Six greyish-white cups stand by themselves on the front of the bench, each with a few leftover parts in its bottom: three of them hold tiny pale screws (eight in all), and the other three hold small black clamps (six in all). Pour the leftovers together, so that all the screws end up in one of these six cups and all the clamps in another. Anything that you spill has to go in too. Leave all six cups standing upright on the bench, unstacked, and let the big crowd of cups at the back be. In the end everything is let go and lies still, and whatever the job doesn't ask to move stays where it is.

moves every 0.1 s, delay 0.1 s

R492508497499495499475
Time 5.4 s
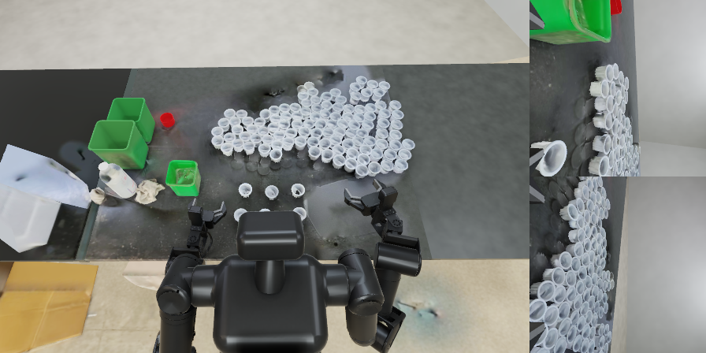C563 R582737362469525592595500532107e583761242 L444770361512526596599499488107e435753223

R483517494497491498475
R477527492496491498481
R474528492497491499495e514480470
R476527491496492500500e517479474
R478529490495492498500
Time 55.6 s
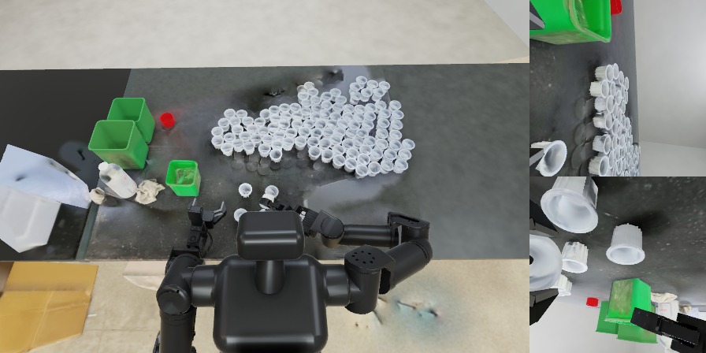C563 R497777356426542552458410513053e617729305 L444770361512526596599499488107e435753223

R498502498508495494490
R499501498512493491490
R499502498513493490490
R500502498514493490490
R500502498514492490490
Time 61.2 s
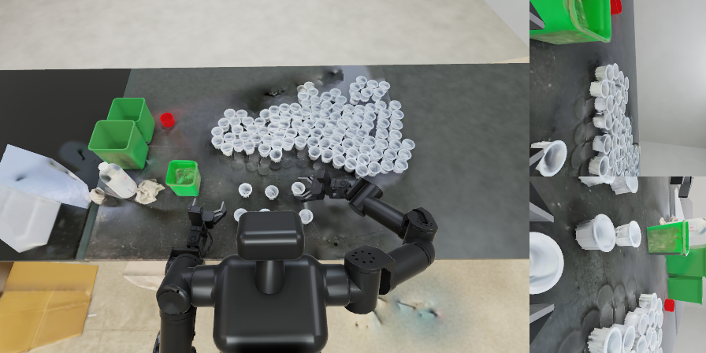C563 R532791381412542523525499597081e620726304 L444770361512526596599499488107e433753223

hold
R504488500 L509503495499507501475
R507475499 L517506490497514502475
R510467499 L518509487496517502482e457486501
R512468498 L518508487496517502500e455485504
R518473496 L518510486496517504500
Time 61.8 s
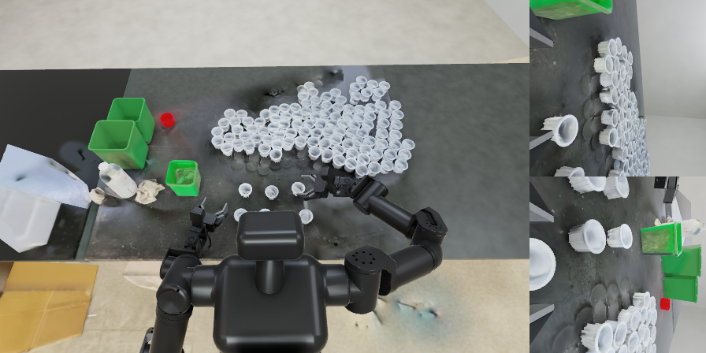C563 R536781380412542523525499597081e624721301 L452772357533530590594500466082e423750223

R523477495 L519509487496517503500
R526485494 L519509487496516502500
R524490494 L518508488497516502500
R514495497 L511505493498510502500
R504498499 L509504495498508502500
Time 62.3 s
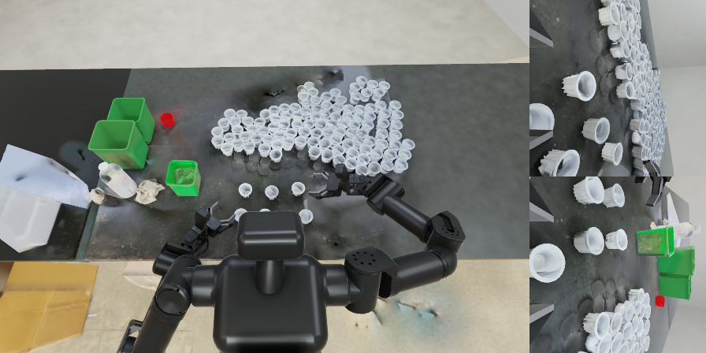C563 R547774377413543524525498597081e629715296 L461776351554537576581500442082e411746227

L513505492498510501500
L513504493498511501500
L507503496499506501500
L505502498500504501500
L506503496499505500500
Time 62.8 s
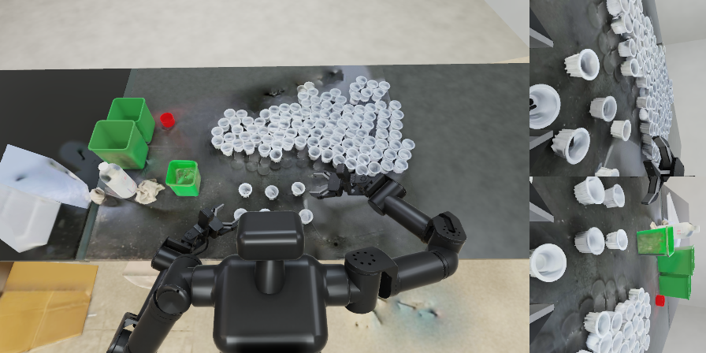C563 R546774377412542523525499597081e629714295 L466778348563540567573500431082e406745230

L506502496499506500500
L506501497499505501500
L505501498499504501500
L505501497499504500500
L505502497499504500500
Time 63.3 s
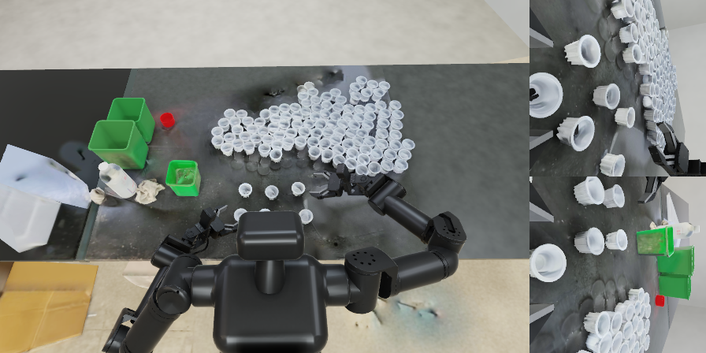C563 R546774377412542523525499597081e629714295 L468779346568541560567499426082e403745233

L504502498500503500500
L502500500
hold
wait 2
L505508503
L509516506
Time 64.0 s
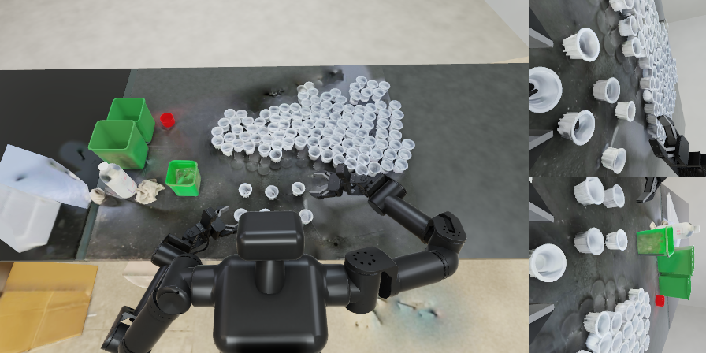C563 R546774377412542523525499597081e629714295 L470780346570542558565499424082e403746234

L507511506
L506508506
L506509506
L507510505
L505507505
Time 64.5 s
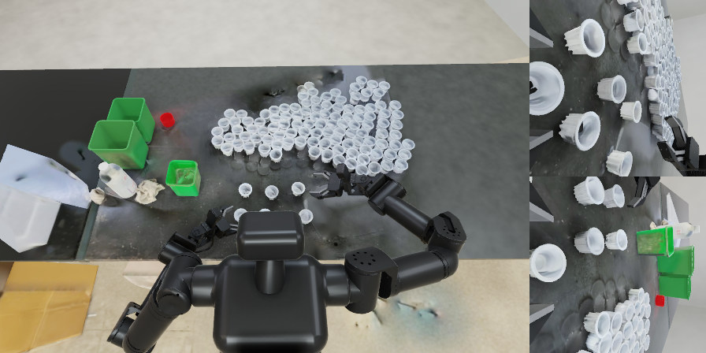C563 R546774377412542523525499597081e629714295 L473786348570542558564499424082e404749238

L504505504500500500492
L504504504500500500492
L504505504500500500494
L504505504
L503504504
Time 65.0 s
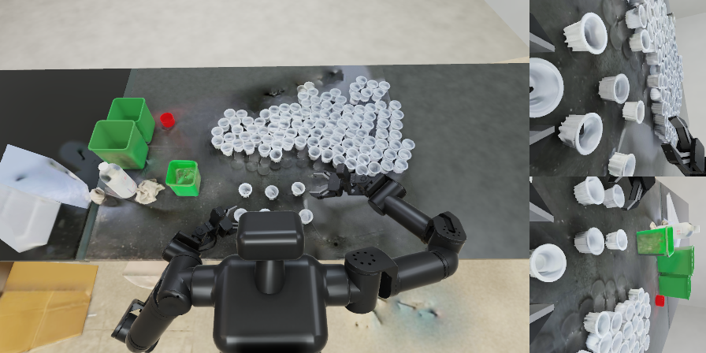C563 R546774377412542523525499597081e629714295 L475789350570542558564499423075e405751240

L502502503500499500469
L500502501500499500469
L500501500500500500480
L500501500500500500491
L500501500500500500491
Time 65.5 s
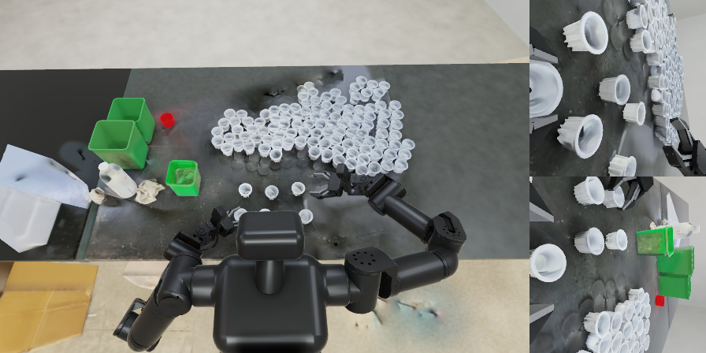C563 R546774377412542523525499597081e629714295 L475790351570542558565499424054e405751241

L500501500500500500491
L500495500
L500490500
L501486501506504505490
L501486500512507509490
L503485500514509510490
L504487500514509511490
